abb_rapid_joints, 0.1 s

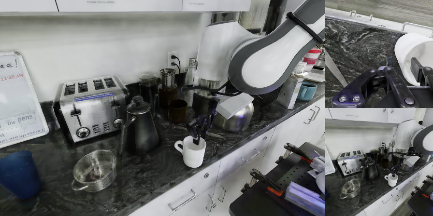R joints 7 -3 36 -146 8 146 25, 333 320 77, -1 6 -100, -19 98 6, 32. Camera 45 633 434, 75 -44 -49, -52 -85 -3
MoveAbsJ [7.1,-3.3,36.2,-146.4,7.6,146.0,24.7], vmax, fine, tool0;
g_MoveTo 32.3;

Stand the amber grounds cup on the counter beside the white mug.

MoveAbsJ [7.7,-12.4,33.0,-143.9,11.6,139.3,13.1], vmax, fine, tool0;
